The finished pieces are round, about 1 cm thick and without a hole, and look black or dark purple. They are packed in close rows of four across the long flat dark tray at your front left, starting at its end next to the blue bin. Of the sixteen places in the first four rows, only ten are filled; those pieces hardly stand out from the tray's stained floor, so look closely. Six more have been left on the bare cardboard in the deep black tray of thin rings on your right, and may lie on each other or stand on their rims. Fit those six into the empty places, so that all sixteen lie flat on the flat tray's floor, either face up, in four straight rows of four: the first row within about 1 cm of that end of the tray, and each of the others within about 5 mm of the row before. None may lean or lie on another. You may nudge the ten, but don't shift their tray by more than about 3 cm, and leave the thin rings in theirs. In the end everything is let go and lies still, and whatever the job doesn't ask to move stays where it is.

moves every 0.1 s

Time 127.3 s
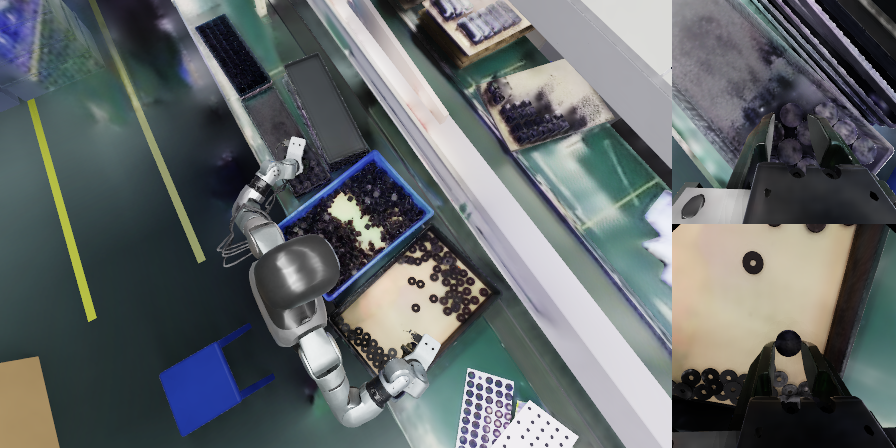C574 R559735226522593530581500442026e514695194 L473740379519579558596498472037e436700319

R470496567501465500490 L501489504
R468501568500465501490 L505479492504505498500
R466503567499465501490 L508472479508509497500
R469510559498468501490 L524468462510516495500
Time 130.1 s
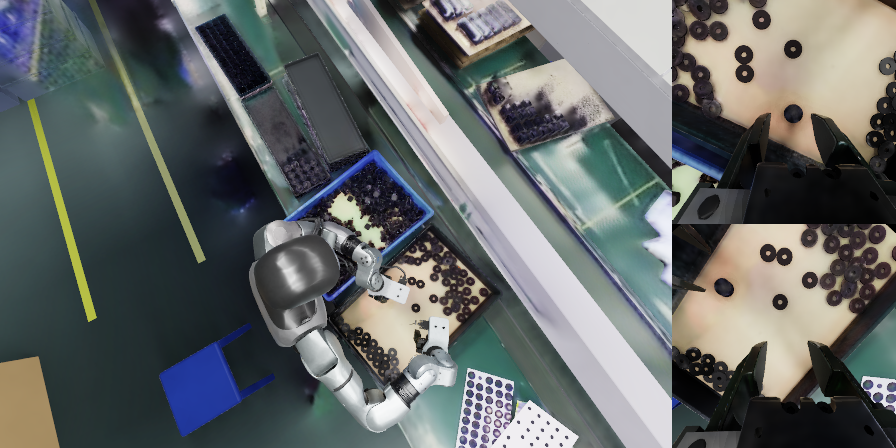C574 R566726235507592537598501481045e525683196 L544737259543587477457497410046e499701301

R502497500 L499509495504504504500
R502498500 L500500498
R502498500 L500497496
R502498500 L501496496
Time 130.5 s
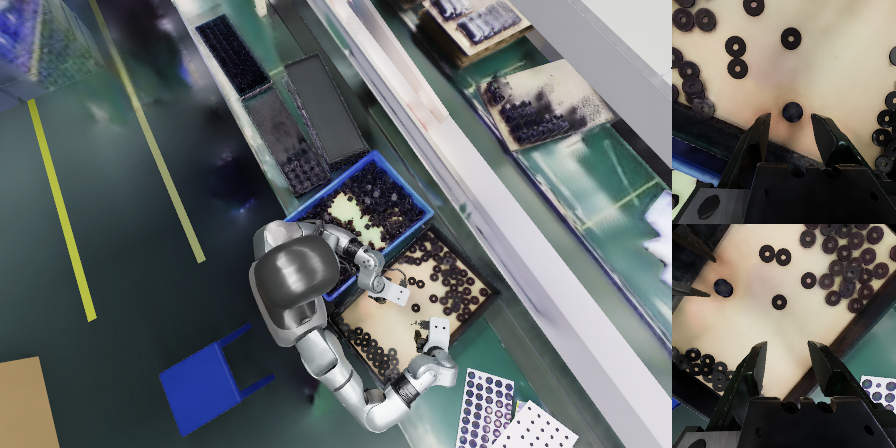C574 R567726235507592538598500481045e525683195 L544739259540589479456498410046e499701299

L501496496
L501497497
L500498498
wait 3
L500508498501501504500
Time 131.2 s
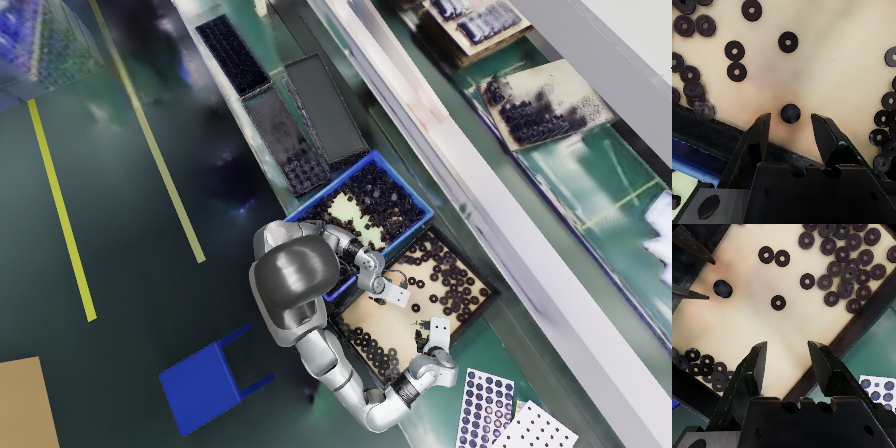C574 R567725235507592538598500481045e525683196 L544738258540589478455498411046e500700298

L500517498503501508500
L500523500504500507500
L500523504504499505500
L501514504
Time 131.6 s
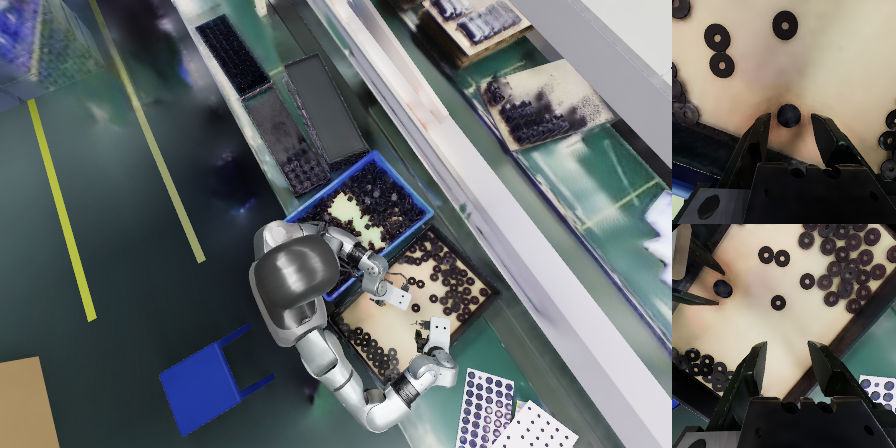C574 R567725235507592538598500481045e525683196 L544744258534592480454498411046e501699296

L500507502
L501502501500499499467
L501501501500499499467
L501501501500499499478
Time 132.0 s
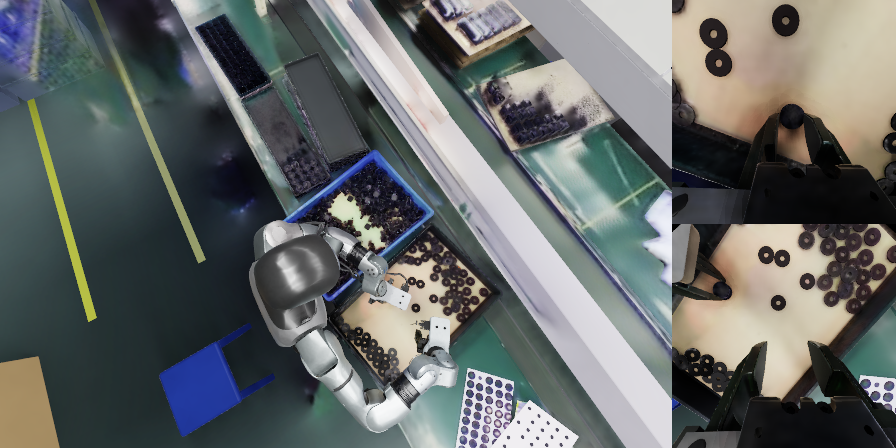C574 R567725235507592538598500481045e525683196 L544745258534592481455498411027e501699296

L500501502501500500486
L500501501500500500486
L500501501500500500486
hold
L500485502498499494490
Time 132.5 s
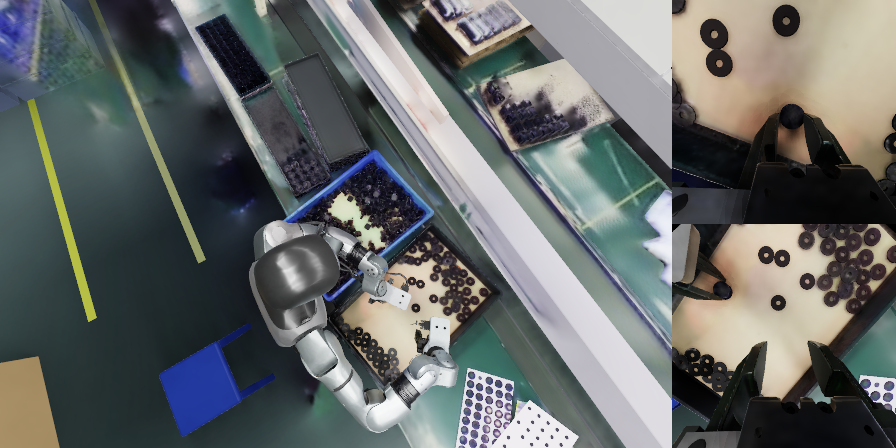C574 R567725235507592538598500481045e525683196 L544745258535592481455499411027e501699297

L501469504495497488490
L501452515490491481490
L503443527488484476490
L506451547490479477490
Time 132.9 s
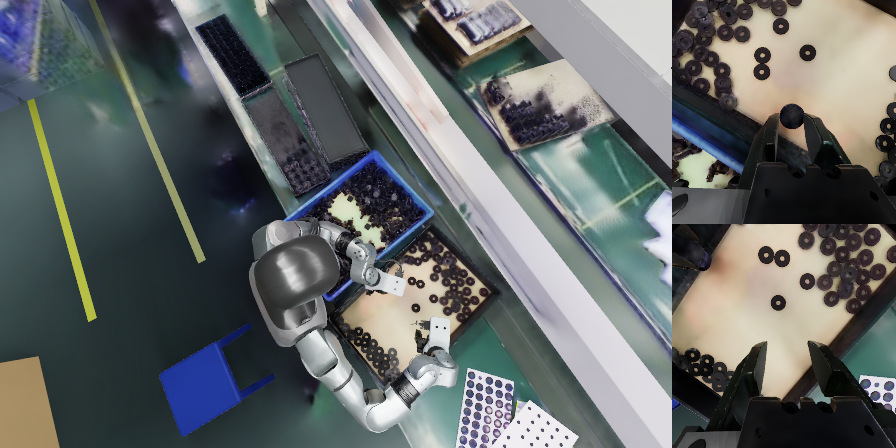C574 R567725235507592538598500481045e525683196 L545732266556581481468500405027e494705304

L510462559493476481490
L508475567496475486490
L506482570497474489490
L496486571499473491490
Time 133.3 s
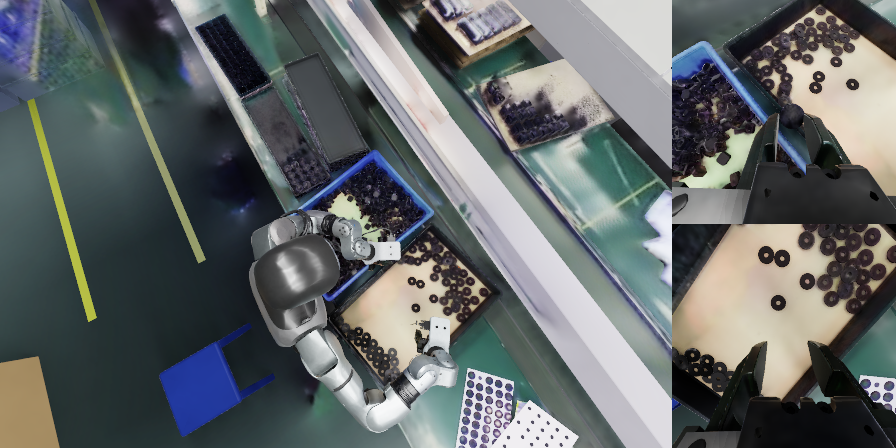C574 R567725235507592538598500481045e525683196 L547724290571570497498499400027e484708313

L488489573500472493490
L476491569500472494490
L470492567500472496490e464506510
L463493562499473497490e461504508
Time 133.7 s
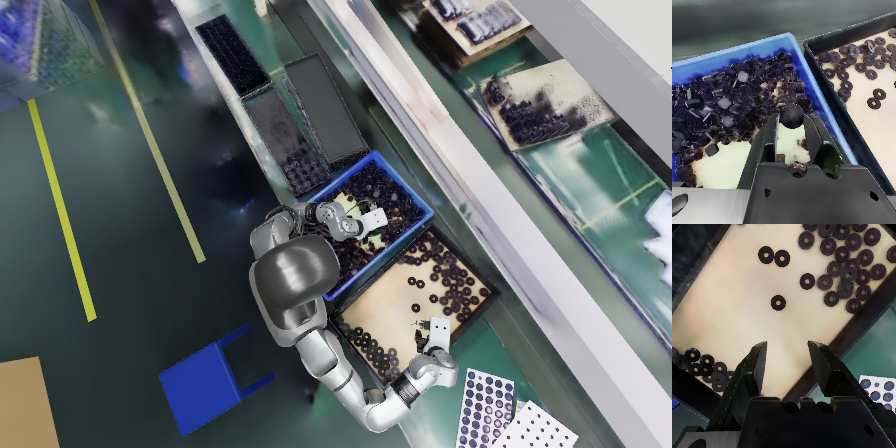C574 R567725235507592538598500481045e525683196 L538723315570567523532499405027e471709319

L460494561499474497490
L455495561500475498490
L454496557499476498490
L452496556500477498490
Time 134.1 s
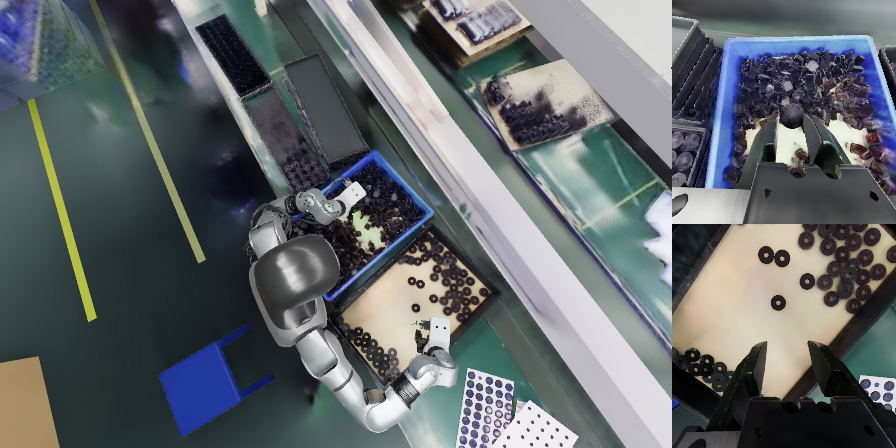C574 R567725235507592538598500481045e525683196 L521724336559568544560499420027e456709320

L451497555500479498490
L448498555500480498490
L446499555500481499490
L443500556500480500490e466484495
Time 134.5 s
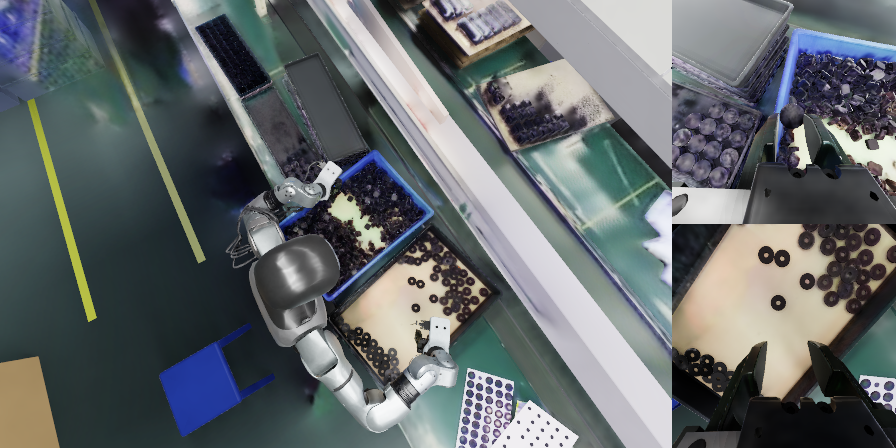C574 R567725235507592538598500481045e525683196 L503725354548569555577497436027e442705319

L443500555501481500490
L444502558500480500490
L446503560499479501490
L458508563497478503490
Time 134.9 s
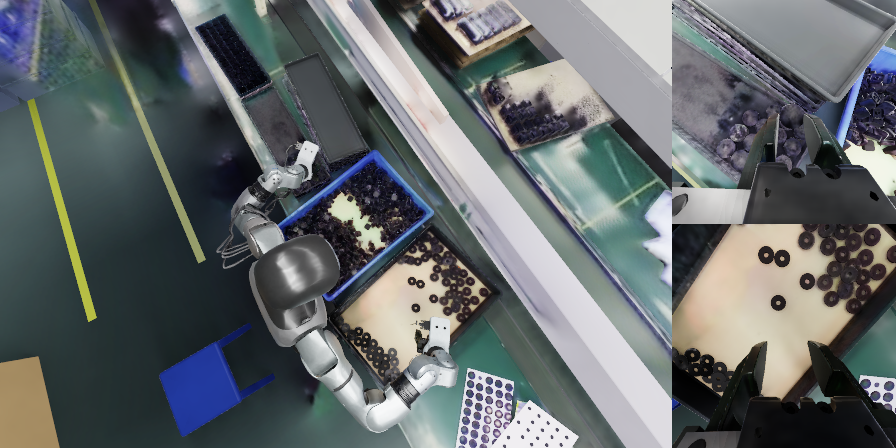C574 R567725235507592538598500481045e525683196 L486727373534570563589497455027e437701319

L470514562494477504490
L484522539491484504490
L486533513488490507490
L490524500492496505490
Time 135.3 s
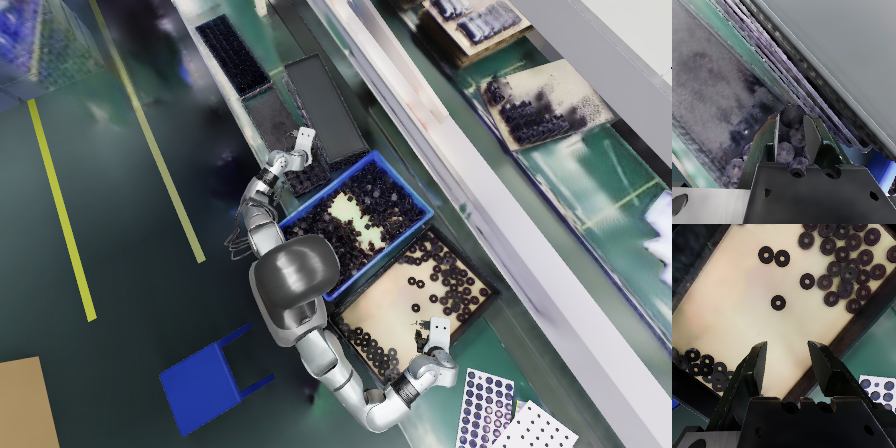C574 R567725235507592538598500481045e525683196 L482734385522577560595496470027e443699325

L493510500497498503490
L493502501
L495500502
L495500502
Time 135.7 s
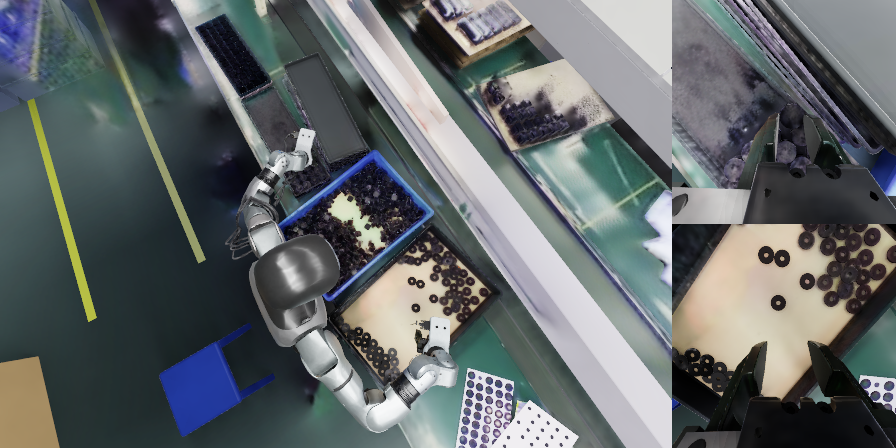C574 R567725235507592538598500481045e525683196 L481736384520578559596497471027e443699325

L495500502
L496499502
L498498502
L499498501
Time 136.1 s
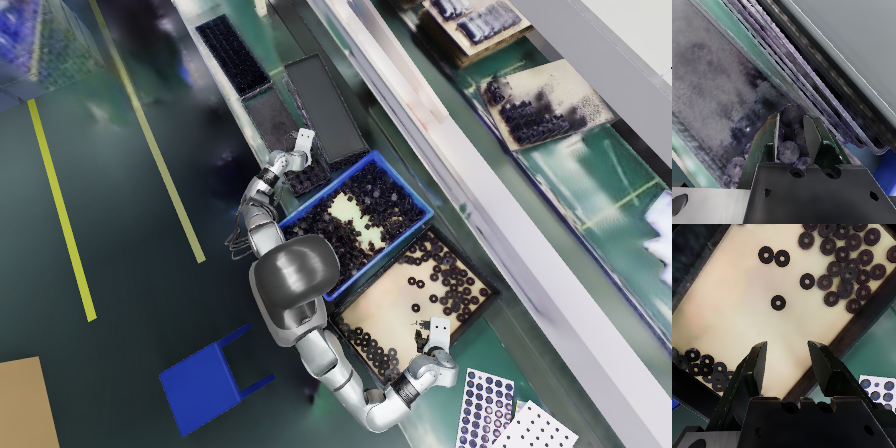C574 R567725235507592538598500481045e525683196 L480736384520579559596497471027e443698325

hold
hold
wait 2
L500503499
L500507498500501500490
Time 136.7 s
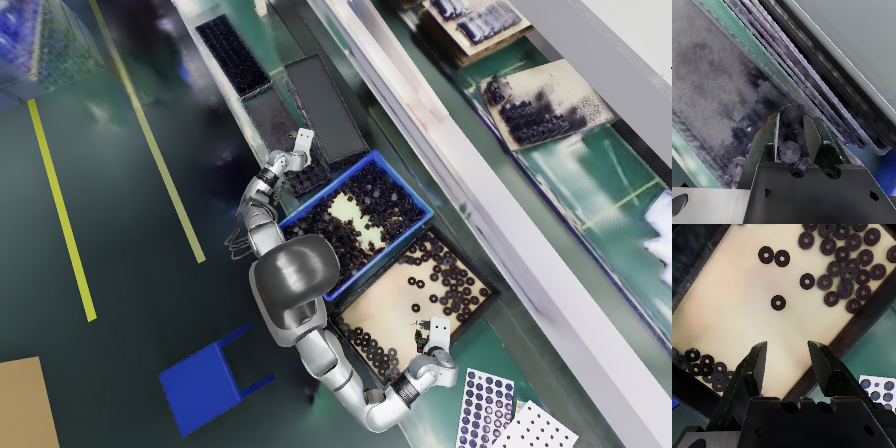C574 R567725235507592538598500481045e525683196 L480736385519578559596498472027e443698325

L500507499
L501508498
L500506497
L500507496
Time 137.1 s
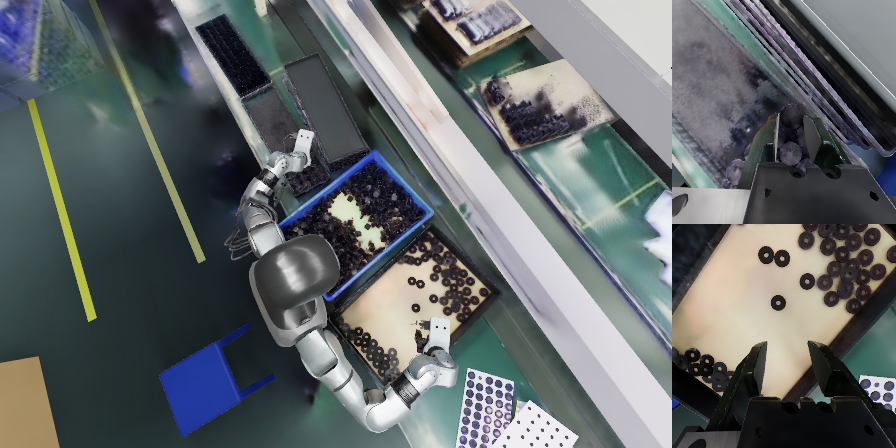C574 R567725235507592538598500481045e525683196 L480737384520578559596498471027e442699325

L500506495
L501504495
L501505496
L501505498
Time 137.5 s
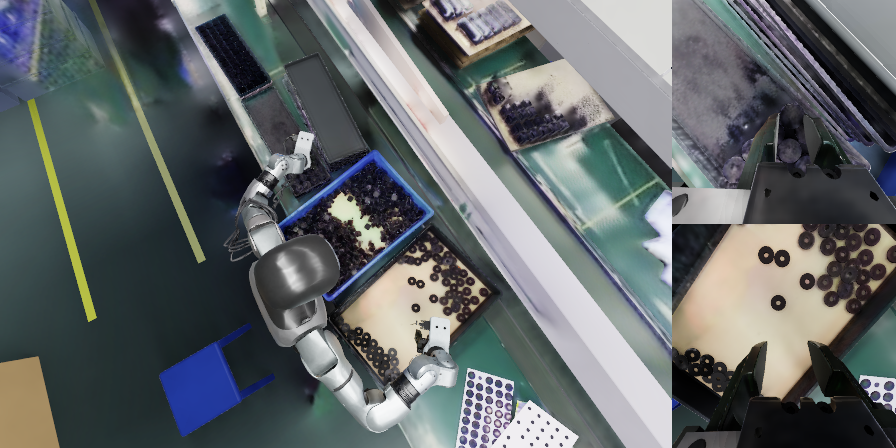C574 R567725235507592538598500481045e525683196 L480738383520578559596498471027e442700324

L501506499
L500507498
L500506498
L499505498
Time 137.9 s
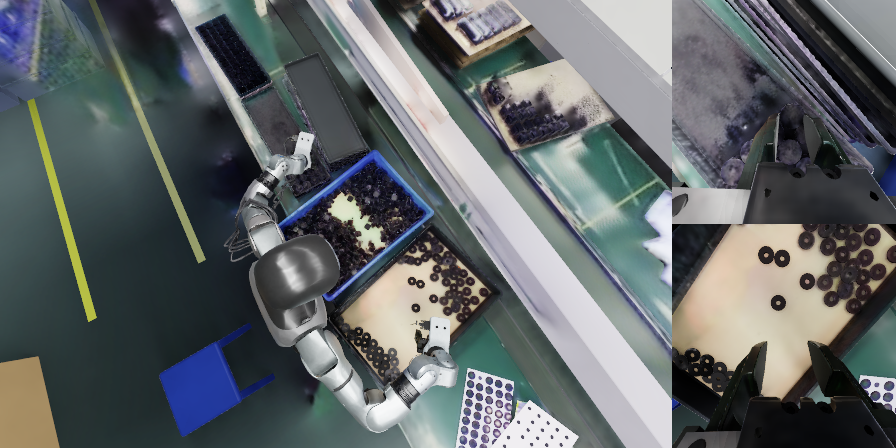C574 R567725235507592538598500481045e525683196 L480739383520578559596498471027e442700324

L499505498
L499504498
L500504498
L500504498
